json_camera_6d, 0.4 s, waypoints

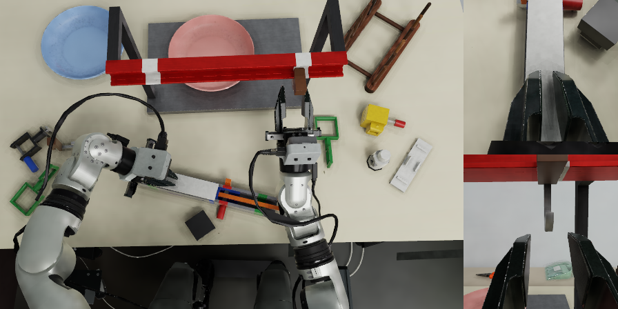R 101 -102 657, -4 -98 -20, 100 -4 1, 30. L -118 50 792, 69 36 63, -23 93 -28, 10. Camera 830, 0 -28 -96
{"right": {"position": [0.101, -0.102, 0.657], "rotation": [0.015, 0.196, -0.981, 0.999, -0.040, 0.007], "gripper": 0.030}, "left": {"position": [-0.118, 0.050, 0.792], "rotation": [0.685, -0.045, -0.728, -0.233, 0.933, -0.276], "gripper": 0.010}}

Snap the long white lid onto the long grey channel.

{"right": {"position": [0.101, -0.102, 0.656], "rotation": [0.018, 0.198, -0.980, 0.999, -0.039, 0.010], "gripper": 0.031}, "left": {"position": [-0.121, 0.057, 0.803], "rotation": [0.691, -0.050, -0.721, -0.233, 0.929, -0.287], "gripper": 0.008}}
